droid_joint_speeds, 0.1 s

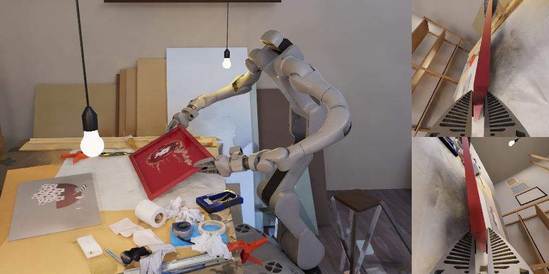R joints -78 -50 16 -79 -19 56 18, 464 -318 122, 71 64 -29, 49 -16 86, 24. L joints 81 67 5 -105 18 -29 2, 462 161 121, 66 -70 -28, -50 -12 -86, 23. Camera 982 1685 855, -32 -88 -34, -94 34 0

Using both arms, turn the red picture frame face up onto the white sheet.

[-0.09, 0.15, 0.27, -0.27, -0.91, -0.03, -0.34, 0.82, 0.05, 0.08, -0.02, -0.08, 0.48, 0.13, 0.10, 0.83]
